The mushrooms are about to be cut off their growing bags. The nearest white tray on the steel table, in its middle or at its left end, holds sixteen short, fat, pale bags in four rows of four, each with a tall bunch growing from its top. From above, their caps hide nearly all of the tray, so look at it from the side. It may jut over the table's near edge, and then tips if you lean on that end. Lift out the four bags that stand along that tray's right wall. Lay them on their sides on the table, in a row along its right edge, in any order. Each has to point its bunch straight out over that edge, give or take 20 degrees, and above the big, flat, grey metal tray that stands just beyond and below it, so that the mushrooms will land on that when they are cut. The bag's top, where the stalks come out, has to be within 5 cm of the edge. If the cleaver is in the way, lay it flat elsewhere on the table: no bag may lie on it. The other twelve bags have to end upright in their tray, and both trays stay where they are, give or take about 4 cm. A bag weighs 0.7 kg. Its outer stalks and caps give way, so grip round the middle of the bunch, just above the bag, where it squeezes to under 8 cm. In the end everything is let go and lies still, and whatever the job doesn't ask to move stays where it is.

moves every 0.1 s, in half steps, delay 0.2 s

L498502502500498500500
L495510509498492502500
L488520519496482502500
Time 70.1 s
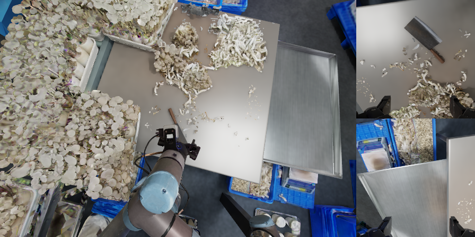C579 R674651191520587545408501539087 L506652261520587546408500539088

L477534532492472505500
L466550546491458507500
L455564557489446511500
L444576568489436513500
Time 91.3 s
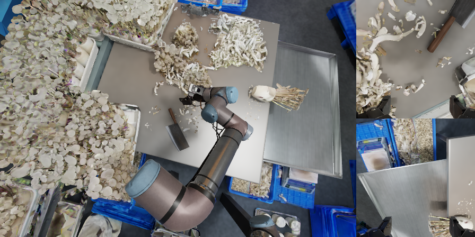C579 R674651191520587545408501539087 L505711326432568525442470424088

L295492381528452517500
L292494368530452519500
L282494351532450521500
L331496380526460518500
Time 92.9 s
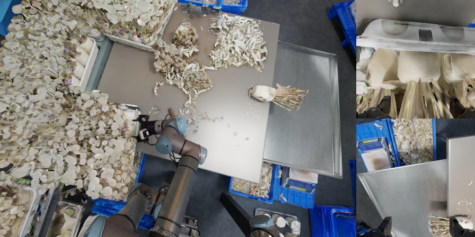C579 R674651191520587545408501539087 L433710275409542501499499400088

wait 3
L490504499500496500500
L478506498500490500500
L468510499500486500500
L460512500502484500500
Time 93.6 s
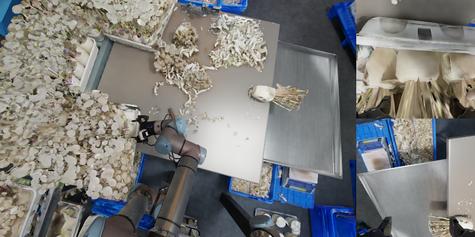C579 R674651191520587545408501539087 L432710274409542500500500400088

L456512498500482500500
L454512499502480500500
L458512500500482500500
L458512498500486500500
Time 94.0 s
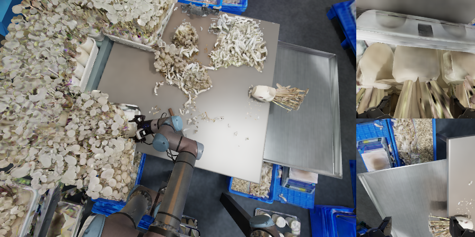C579 R674651191520587545408501539087 L428711274409542494507500400088

L458512498500492500500
L455512496
L455510496
L453512495
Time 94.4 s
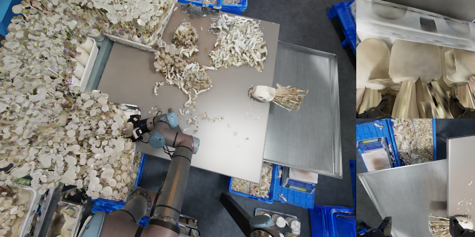C579 R674651191520587545408501539087 L422712274410542488513500401088

L453512495
L453512495
L453512495
L465508495
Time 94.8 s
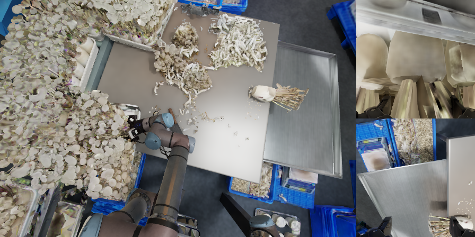C579 R674651191520587545408501539087 L417713273410542488513501401088

L478506496
L488504499500500500460
L494502501500500500460
L498500500500500500460
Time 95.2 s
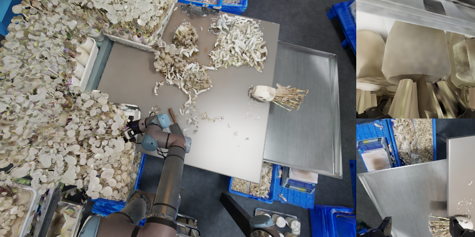C579 R674651191520587545408501539087 L412714273410542488513501401088

hold
L500500500498500500460
L500500500498500500460
L500456500498500500460
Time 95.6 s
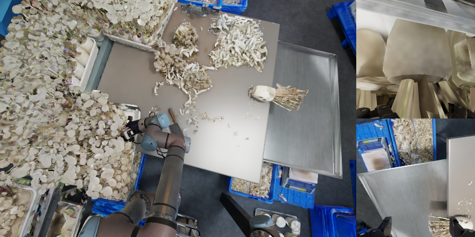C579 R674651191520587545408501539087 L412714273410542488513501401070

L500412500500500500460
L500370502
L500340502
L511356511502516500490
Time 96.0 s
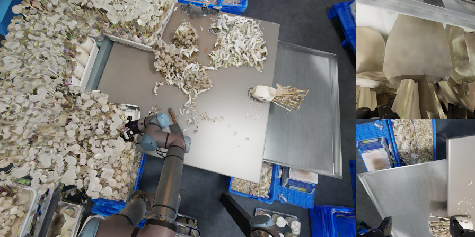C579 R674651191520587545408501539087 L412711272410542488513500401069

L522380518500532500490
L535406527500548500490
L541426532500558500490
L546438536500564500490
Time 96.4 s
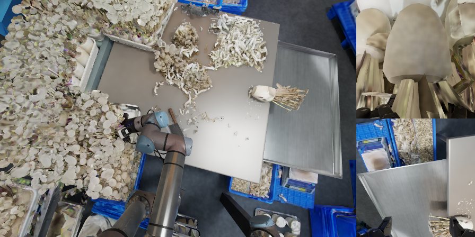C579 R674651191520587545408501539087 L413694273410542493508500400069

L548442536502568500490
L548442538502568500490
L548442536502568502490
L537454527502552502490
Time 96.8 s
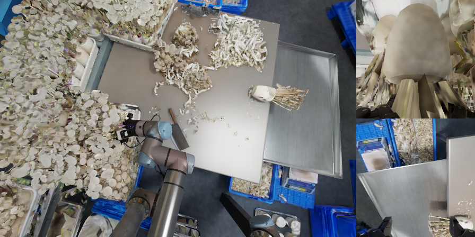C579 R674651191520587545408501539087 L418686278411543516482500402069

L526466518502536502490
L515478509502520502490
L509488505500510502490
L504492504
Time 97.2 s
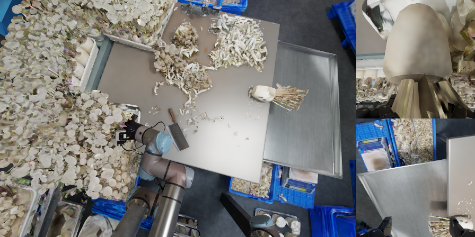C579 R674651191520587545408501539087 L422681281417543536460500408069

L502496502
L502496502
hold
L505498506500502500490
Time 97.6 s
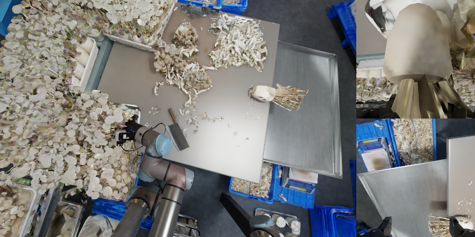C579 R674651191520587545408501539087 L423680281418542539457500410069

L516496519496504498490
L538494542488512499490
L565492570478520500490
L598492599468528501490
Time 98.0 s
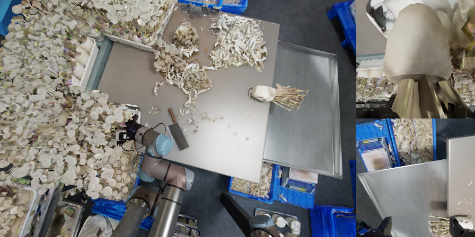C579 R674651191520587545408501539087 L424680282418542539456499410069

L631490626458538504490
L665492649450546505490
L699494667442554508490
L664498633454544506490
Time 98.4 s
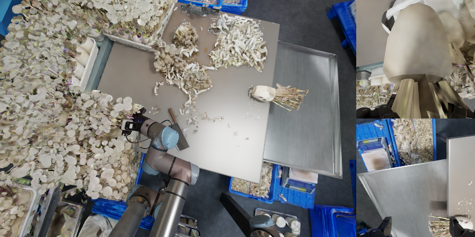C579 R674651191520587545408501539087 L434678293423546543447489416069

L690502638451550509490
L721508643445558509490
L682508613457546508490
L723516623449556511490
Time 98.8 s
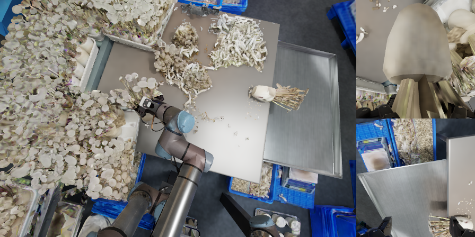C579 R674651191520587545408501539087 L456677311430554548432471433069

L763526625443566514490
L717524599453554511490
L761534599447564515490
L694528569461548512490
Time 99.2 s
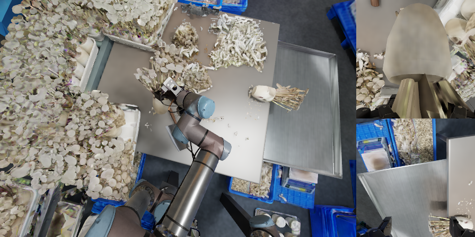C579 R674651191520587545408501539087 L483679326440561551420456459069

L744538571453560515490
L792552566447572517490
L744546550455560514490
L787560540449572517490
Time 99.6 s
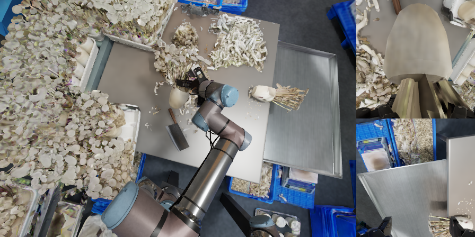C579 R674651191520587545408501539087 L510682337448568552417446488069

L711548523463554514490
L756562513457566516490
L795576497452576519490
L744566492459562516490
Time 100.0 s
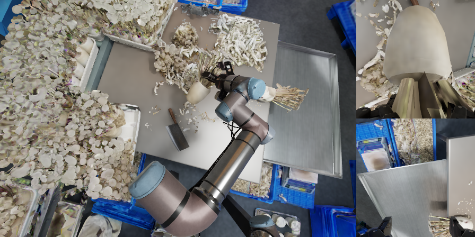C579 R674651191520587545408501539087 L542688342458575551422441522069

L777580473456572518490
L700562474467554513490
L733576457463564516490
L759590436460574518490
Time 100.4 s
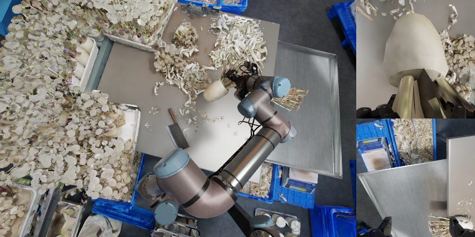C579 R674651191520587545408501539087 L574696342467581548437443553068

L711576443467560513490
L732586423463568516490
L734594407463570516490
L683576422471556513490
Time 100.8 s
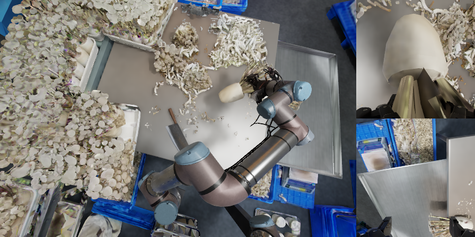C579 R674651191520587545408501539087 L602704336474586544459449576068

L690584407471560513490
L685586397471562513490
L684590388471564513490
L674590385471562513490
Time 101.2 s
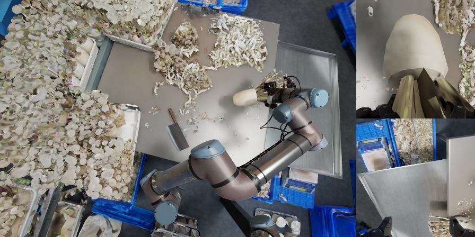C579 R674651191520587545408501539087 L627714326480590538483458589068

L650582391475554512490
L620568408479544510490
L586552429485532508490
L552534455490520505490
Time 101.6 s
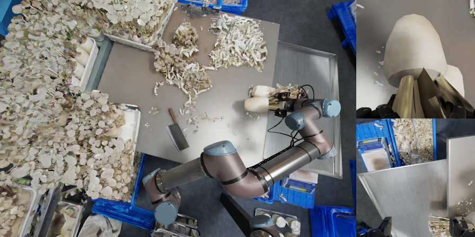C579 R674651191520587545408501539087 L648724313484593532509469595068

L528522473494512503490
L513514487496506502490
L505510493
L502508498
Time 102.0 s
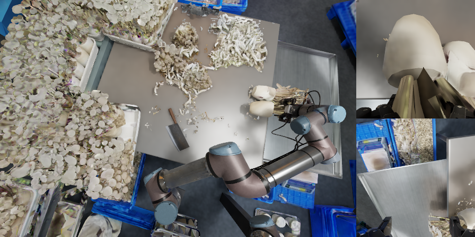C579 R674651191520587545408501539087 L656728306486594530520473594068

L500506498
L500504498
L498504500
hold
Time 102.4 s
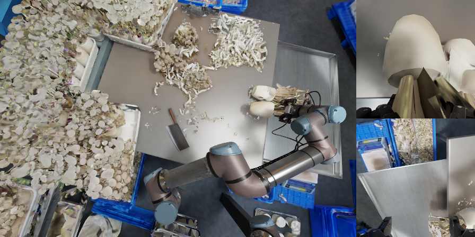C579 R674651191520587545408501539087 L657729306485594529521474594068

L500512500
L504522500
L506534499
L508542499
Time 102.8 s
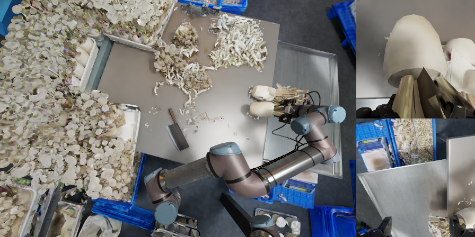C579 R674651191520587545408501539087 L657730306485595529521475594068

L508546499
L508548497
L508544497
L508544497
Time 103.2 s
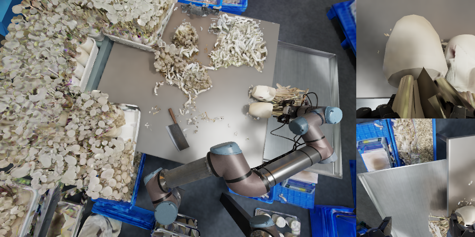C579 R674651191520587545408501539087 L658734306485595529521475594068

L508544497
L508546497500498500490
L508550497
L508550497
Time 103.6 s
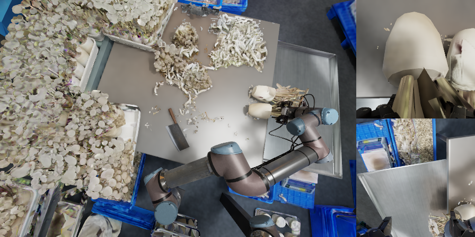C579 R674651191520587545408501539087 L659739305485595529521474594068

L508550497
L508546497
L506532499500500500521
L504522500500500500521
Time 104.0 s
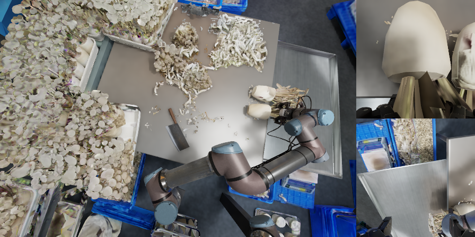C579 R674651191520587545408501539087 L660745305485595529520475595067

L502512500500500500521
L502506500500500500521
L509458485500500498521
L515412472
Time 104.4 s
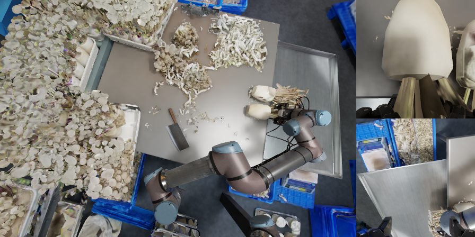C579 R674651191520587545408501539087 L660748305485595529520475595075

L513388473501484494500
L510372479505468489500
L501392488509454485500
L491416495508444483500
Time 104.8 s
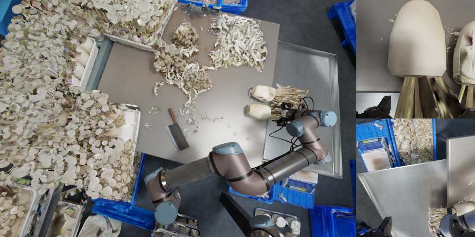C579 R674651191520587545408501539087 L662741303485595528518474595088

L486434499510440481500
L482446504510438481500
L480452504510436481500
L478456506510436481500
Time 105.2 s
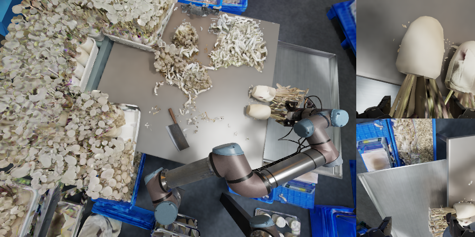C579 R674651191520587545408501539087 L661731302485595528496471595088

L477460506510434481500
L477460506510434479500
L477460506510434479500
L477460506510434479500
